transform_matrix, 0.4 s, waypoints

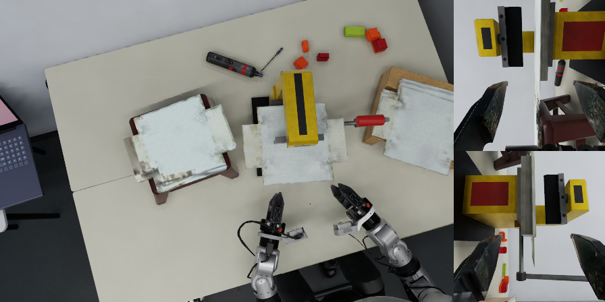R 334 -38 150, 88 47 1, -1 0 100, 71. L 352 120 152, 89 -45 0, 0 0 -100, 70. Camera 350 260 1261, 14 -4 -99, -26 -97 0
right matrix: -0.472 -0.012 0.882 0.334 0.882 0.001 0.472 -0.038 -0.006 1.000 0.010 0.150; gripper: 0.071
left matrix: -0.449 0.002 0.894 0.352 -0.894 0.000 -0.449 0.120 -0.001 -1.000 0.002 0.152; gripper: 0.070

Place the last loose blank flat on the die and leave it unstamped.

right matrix: -0.472 -0.011 0.881 0.318 0.882 0.000 0.472 -0.046 -0.005 1.000 0.010 0.150; gripper: 0.082
left matrix: -0.450 0.000 0.893 0.335 -0.893 -0.009 -0.450 0.128 0.008 -1.000 0.004 0.152; gripper: 0.082
